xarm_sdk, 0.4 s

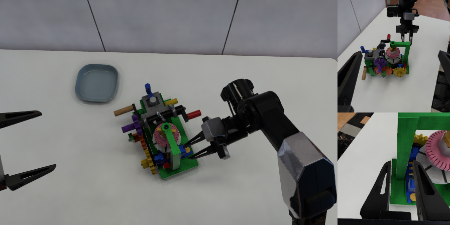R 273 -45 146, -35 83 -44, 92 39 0, 28. L 213 224 401, 41 -88 -23, -91 -42 -1, 97. Camera 71 4 894, 38 1 -93, 3 -100 0
right.set_servo_cartesian([273.3, -45.2, 146.0, -180.0, -64.0, 112.9])
right.set_gripper_position(245)
left.set_servo_cartesian([213.3, 223.8, 400.5, -178.4, -76.7, -67.0])
left.set_gripper_position(846)

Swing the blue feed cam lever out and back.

right.set_servo_cartesian([297.9, -61.2, 168.9, -193.6, -63.0, 124.6])
right.set_gripper_position(249)
left.set_servo_cartesian([241.7, 213.6, 374.5, -180.6, -73.8, -62.6])
left.set_gripper_position(386)
